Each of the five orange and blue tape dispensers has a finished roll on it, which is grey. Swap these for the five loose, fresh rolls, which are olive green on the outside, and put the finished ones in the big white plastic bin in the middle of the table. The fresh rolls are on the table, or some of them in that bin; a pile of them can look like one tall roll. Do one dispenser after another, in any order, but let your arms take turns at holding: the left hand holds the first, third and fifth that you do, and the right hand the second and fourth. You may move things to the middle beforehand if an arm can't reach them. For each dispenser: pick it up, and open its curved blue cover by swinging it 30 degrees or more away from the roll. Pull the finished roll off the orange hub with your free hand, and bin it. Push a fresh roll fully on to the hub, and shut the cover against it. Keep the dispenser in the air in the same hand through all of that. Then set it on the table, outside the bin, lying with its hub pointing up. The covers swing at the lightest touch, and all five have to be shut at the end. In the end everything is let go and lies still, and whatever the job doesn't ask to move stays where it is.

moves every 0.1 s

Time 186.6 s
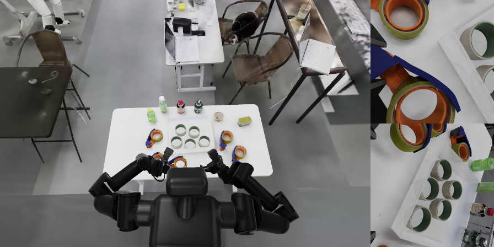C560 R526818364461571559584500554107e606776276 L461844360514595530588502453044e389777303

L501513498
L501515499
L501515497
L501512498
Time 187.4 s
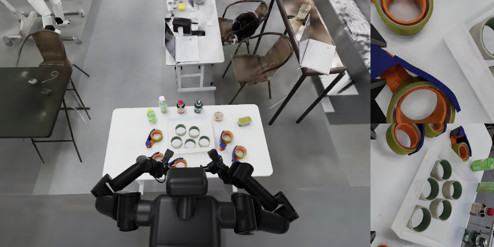C560 R526818364461571559584500554107e606776276 L461852360514595529589502453044e391778302

L501509498
L501506498
L501503499
hold
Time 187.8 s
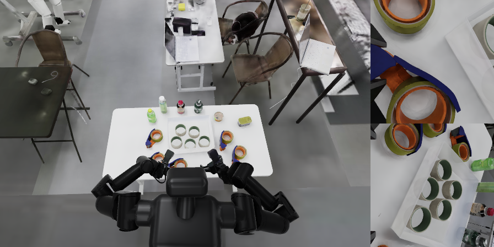C560 R526818364461571559584500554107e606776276 L462854360514595529589501454044e391779301

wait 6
L500504499500500499490
L500508499500500498490
L498510498
L497509499
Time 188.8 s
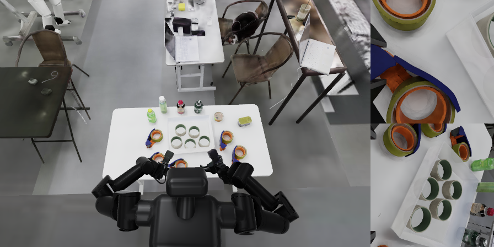C560 R526818364461571559584500554107e606776276 L462856360516594529589499454044e391779301

L498508499
L499508499
L500505499
L500504499
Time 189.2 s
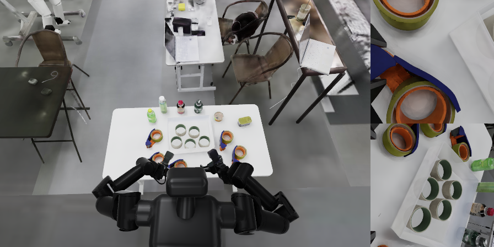C560 R526818364461571559584500554107e606776276 L462859360515595529589500454044e392780301

L500504500
L500503500500500500522
L500501499500500500522
L500500499500500500519
